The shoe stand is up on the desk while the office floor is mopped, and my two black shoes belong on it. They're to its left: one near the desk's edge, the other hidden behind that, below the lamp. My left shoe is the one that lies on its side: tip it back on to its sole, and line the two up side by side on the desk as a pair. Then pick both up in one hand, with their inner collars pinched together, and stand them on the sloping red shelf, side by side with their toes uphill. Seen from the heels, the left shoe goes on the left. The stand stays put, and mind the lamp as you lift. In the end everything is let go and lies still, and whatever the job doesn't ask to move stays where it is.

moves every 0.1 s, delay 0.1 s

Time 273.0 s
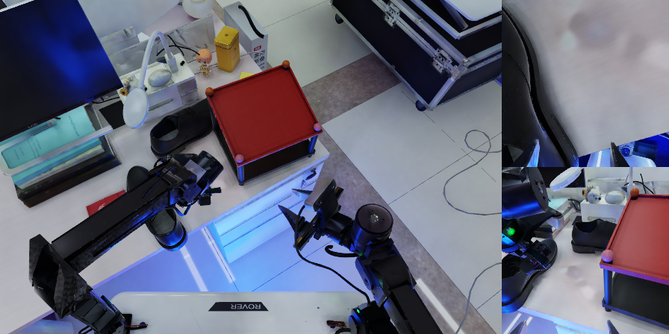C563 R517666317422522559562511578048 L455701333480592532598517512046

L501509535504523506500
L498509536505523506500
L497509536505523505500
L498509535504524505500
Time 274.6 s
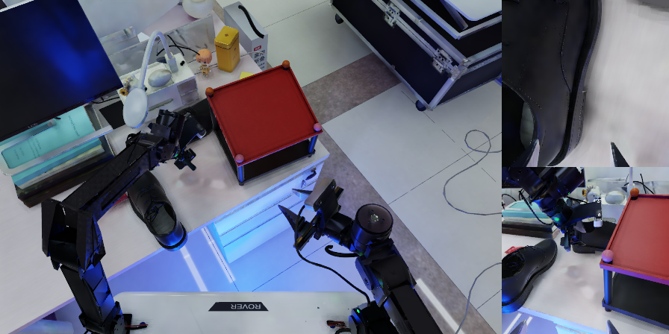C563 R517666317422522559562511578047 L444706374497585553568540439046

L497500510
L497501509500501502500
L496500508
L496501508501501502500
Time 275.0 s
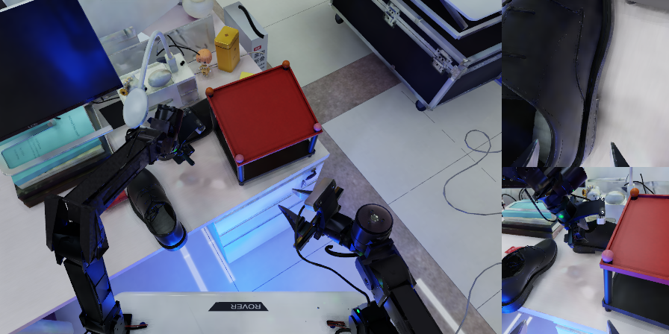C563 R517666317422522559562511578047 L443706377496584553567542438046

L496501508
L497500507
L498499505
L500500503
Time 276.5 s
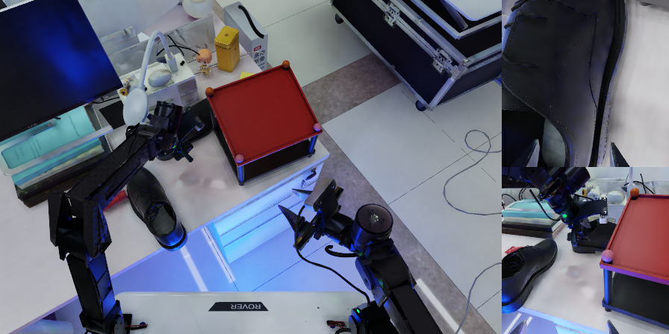C563 R517666317422522559562511578047 L441708381495584554566544439046

L498517511
L500511509
L502508506
L502503503500500500474
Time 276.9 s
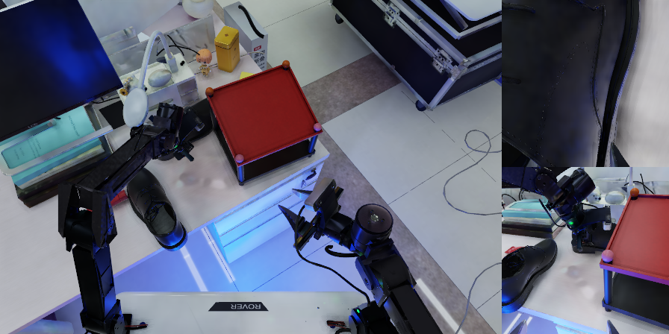C563 R517666317422522559562511578047 L440714385494584554567544440046

L501501500500500500474
L501500496500500500464
L500500495500500500477
L498498496501499500482
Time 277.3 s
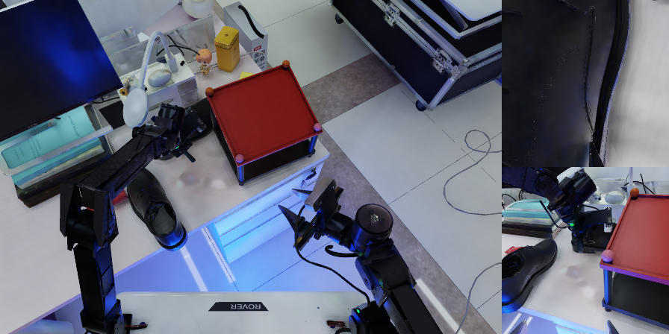C563 R517666317422522559562511578047 L442715383496585552565542437014

L495497497502498501487
L492491495504496501491
L491485493505495502493
L491480491506495502494
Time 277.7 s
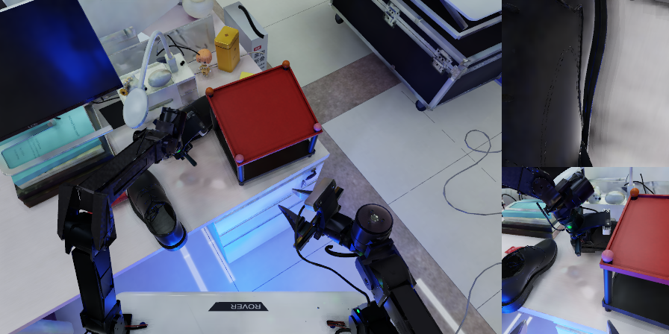C563 R517666317422522559562511578047 L443715381497585553565542437007

L494477492507496501494
L499477500507497499494
L501479507507498499494
L501483508507498499494
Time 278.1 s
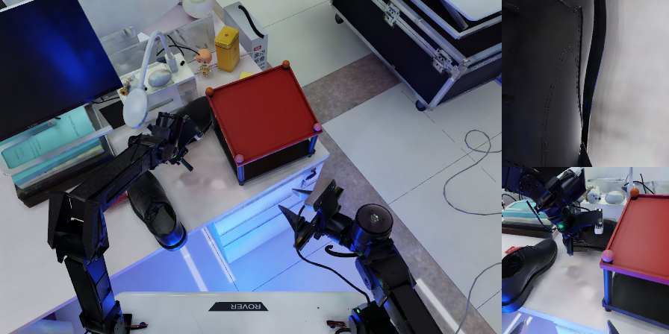C563 R517666317422522559562511578047 L440713376493585553567543439007

L501483508507498499494
L501483508507499499494
L501483508506499499495
L500487508505499500494
L500493505503499500494
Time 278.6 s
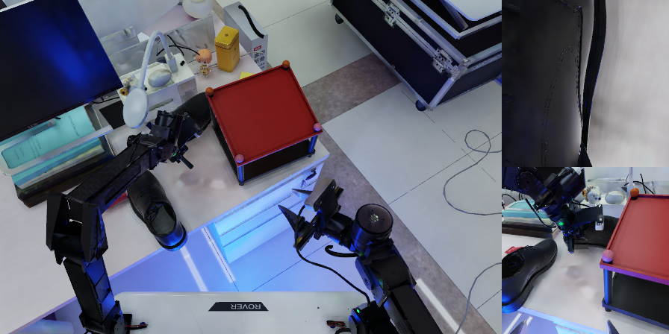C563 R517666317422522559562511578047 L440710378493583556567545442007

L500496502
L501497501
L501498501
hold
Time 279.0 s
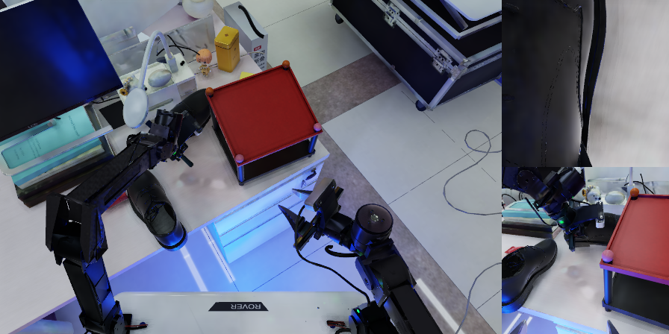C563 R517666317422522559562511578047 L440709378493582557568546442006

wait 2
L501498500504494496495
L502497499507488491495
L503496496507483488495
L504496493505482486495
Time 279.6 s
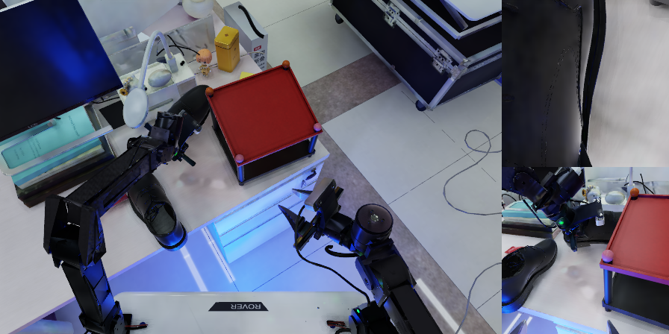C563 R517666317422522559562511578047 L441708378492579561578543454006

L506497489502482486495
L507497486500482486495
L509496482498482486495
L509495479496482486495
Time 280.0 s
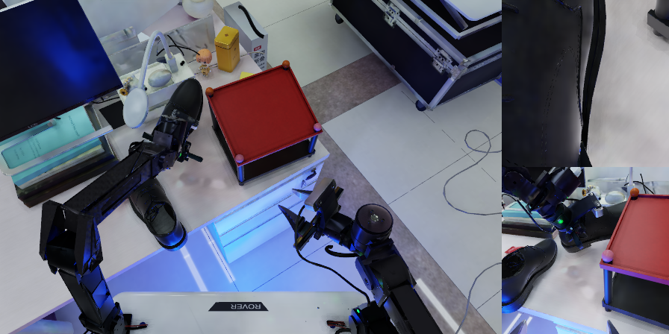C563 R517666317422522559562511578047 L444706374493578562591531472006

L511494477495482487495
L511493476494481487495
L511491475493481488495
L510491473493481489495
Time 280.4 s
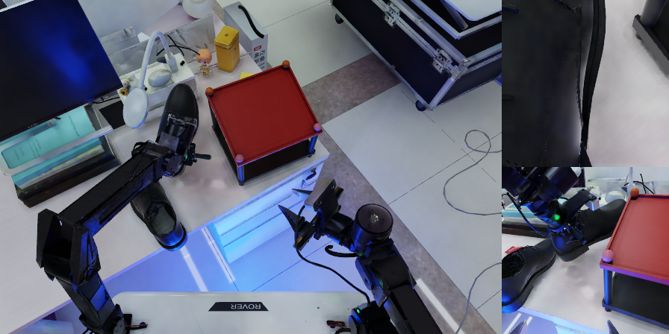C563 R517666317422522559562511578047 L450702367494582557599513492006

L510494469492480490495
L510497465491480491495
L509500462491481493495
L508502460491482496495
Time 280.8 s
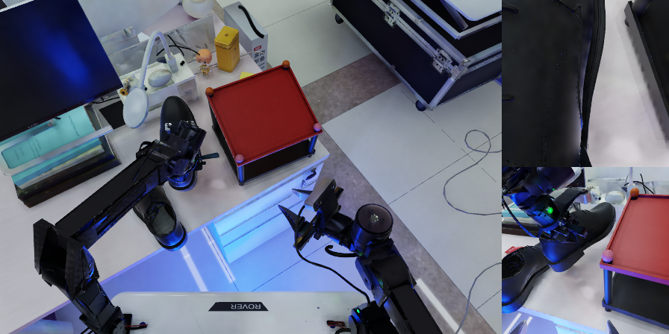C563 R517666317422522559562511578047 L457698357495586550599497515006

L503504469492486499495
L502510468492486501495
L502514466491485503495
L499513472492489504495
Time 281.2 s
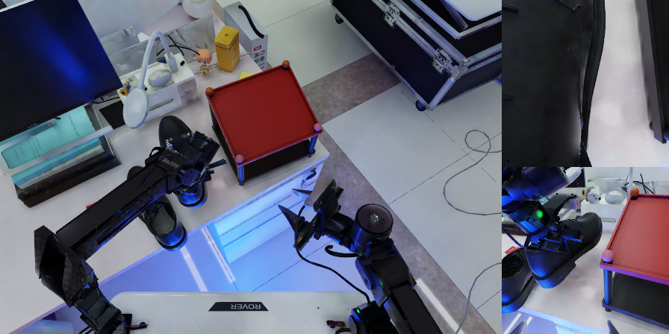C563 R517666317422522559562511578047 L462698346493590543594492532006

L497521477491490506495
L495527484492490507495
L492527486492491508495
L492523488493495508495
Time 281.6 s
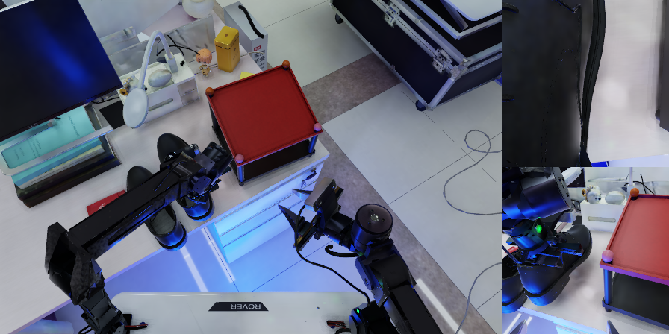C563 R517666317422522559562511578047 L465703340489593536589494545006

L490521491494498508495
L490521492495499509495
L491519493495500508495
L490515493496500508495
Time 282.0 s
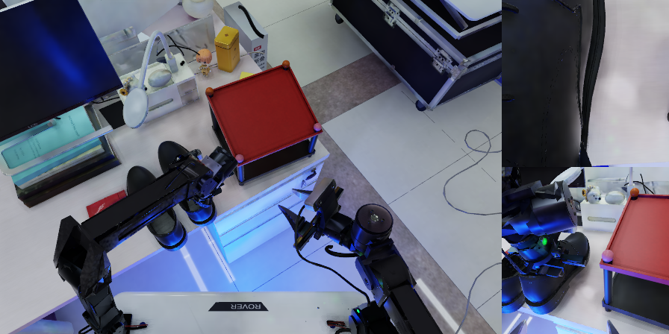C563 R517666317422522559562511578047 L466708339486594532588497547006

L488514493496500507495
L487515491496500508495
L486516491495500508495
L486516491495500508495
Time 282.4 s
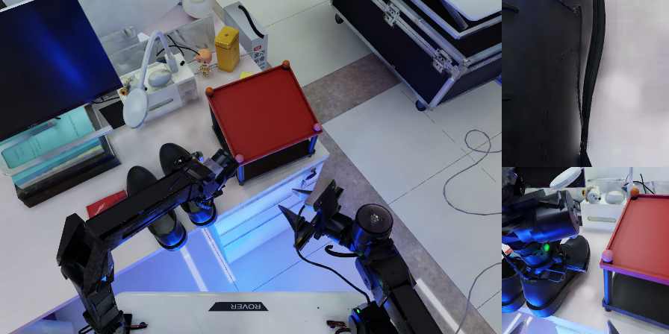C563 R517666317422522559562511578047 L466711339485594532588498547006

L486514492496500507495
L487511492496500507495
L487508493496500507495
L488507493496500507495
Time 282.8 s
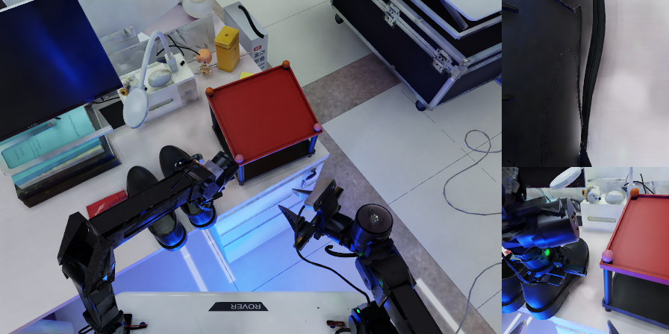C563 R517666317422522559562511578047 L465713338485594531588498548006

L488507493496500507495
L488507493496500507495
L490505494497500506495
L492504495497500505495
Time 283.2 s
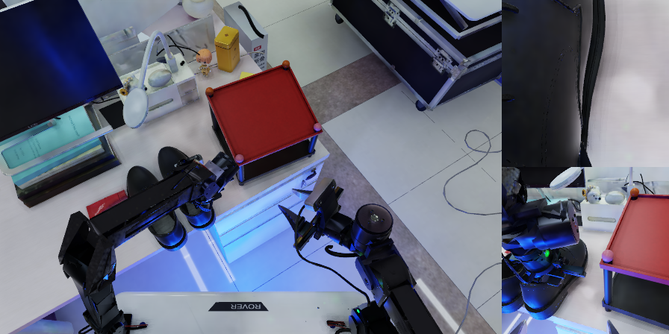C563 R517666317422522559562511578047 L464713337483594530588501548006

L494504496498500504495
L496503497
L497502498
L499501499
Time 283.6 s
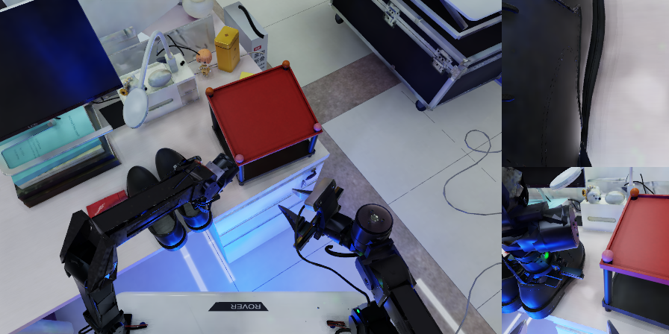C563 R517666317422522559562511578047 L463714336479594528588505548006

hold
hold
hold
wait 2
L501500500500500499525
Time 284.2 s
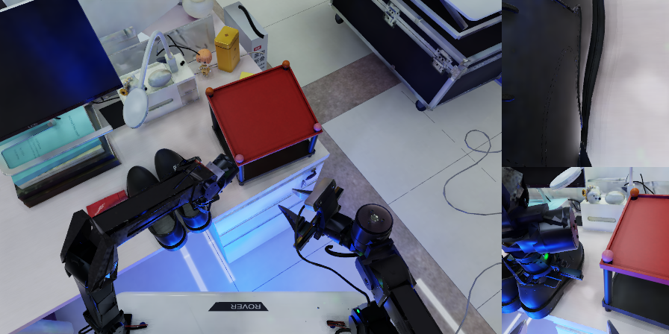C563 R517666317422522559562511578047 L462714336478594528588506548006

L501499500500500499525
L502500499500500498518
L504501498498500497500
L505501498498500497500
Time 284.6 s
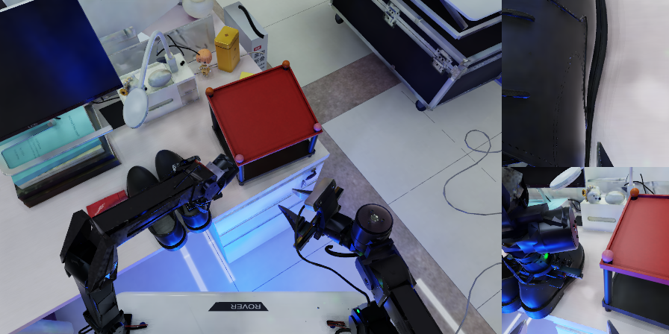C563 R517666317422522559562511578047 L461714337477593529587507548029

L504501498498500497500
L502502498
L501491494499500500500
L501480489498500501500
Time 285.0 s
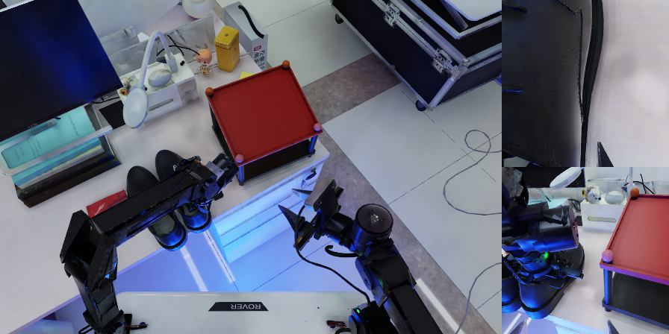C563 R517666317422522559562511578047 L462714336479594528588506548029

R492506505497505497500 L503470489500504502500
R484513510494510494500 L503467492501507503500
R477519512491512491500 L503468499505510502500
R474521511490511491500 L502469505508513500500
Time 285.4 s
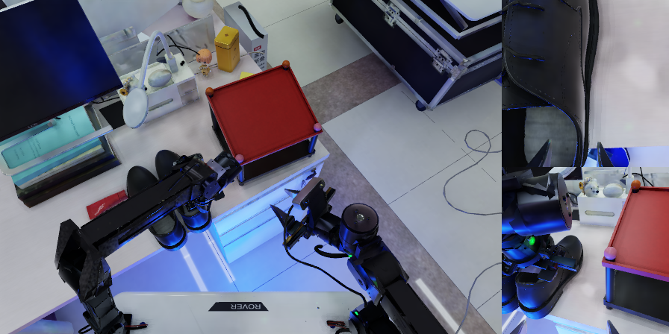C563 R510670319429531563568510572047 L464702333480593530591506541029

R478517508491508493500 L502474508509512499500
R478517505491507492500 L492479504508512499500
R474518503490506491500 L481483498508513500500
R475519502491505492500 L479484497507512500500
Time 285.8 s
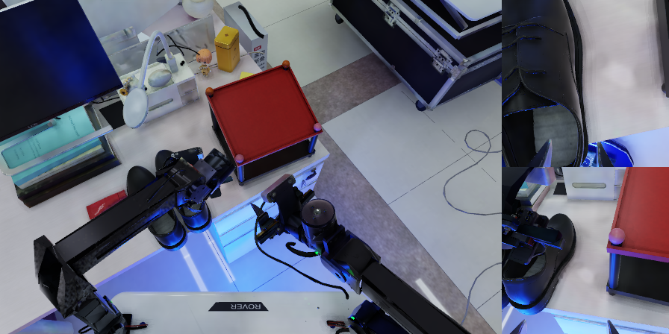C563 R499677320437546563574510567047 L461694333488590541596501527029

R477518502491505492500 L476488495506511500500
R477517501492504492500 L471494491504510501500
R474517500492503491500 L467496488503510501500
R483514500494503493500 L478497493503508500500
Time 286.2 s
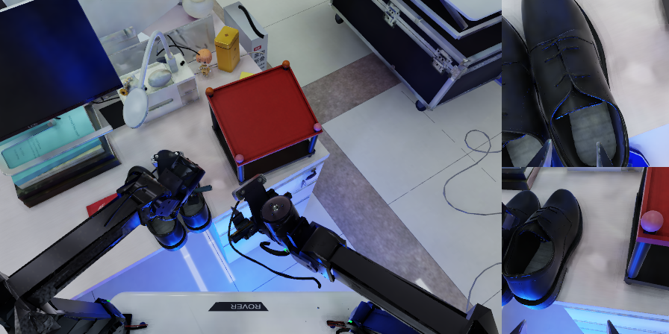C563 R490683320444557560577509564047 L451691330492588547599500517029

R483513500494503493500 L478497492503509500500
R479514500493504492500 L475497489503511499500
R474517499492504490500 L468496486503512500500
R485514499494503493500 L481497492503510500500
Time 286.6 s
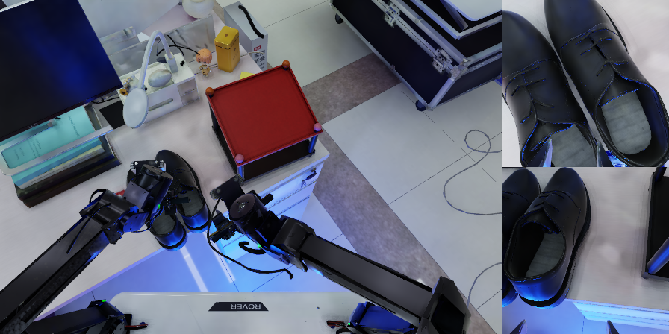C563 R480688320451567556579507561047 L440689325497586550600500507029

R485512500495503493500 L482497492503510500500
R478511501495503493500 L476496490505510499500
R471513500494503492500 L468494487506510499500
R484510499496503493500 L482496493504508499500
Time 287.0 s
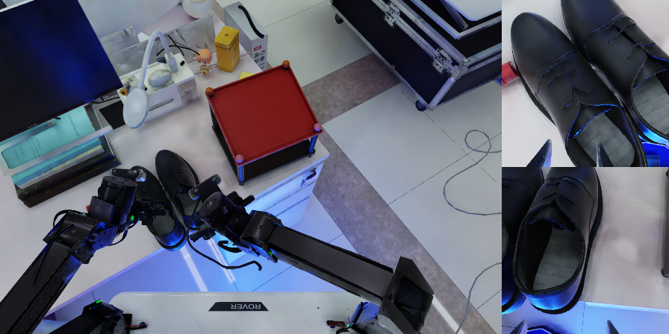C563 R471692320458575552581504559047 L430688320503584554600499497029

R485508500497503494500 L482497495504506500500
R478507502497503495500 L475497493505504499500
R472510501496503495500 L468494492507503500500
R481509500497502495500 L478495494505504500500
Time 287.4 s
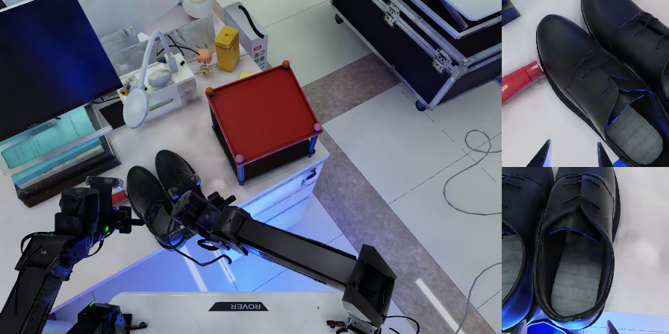C563 R459696320464580549582502557047 L417686316505580560600499493029

R487506500498502496500 L483497496503503500500
R489504501499502497500 L484498497503502500500
R489505500499502497500 L484498497
R492505500499502497500 L488499498502501500500
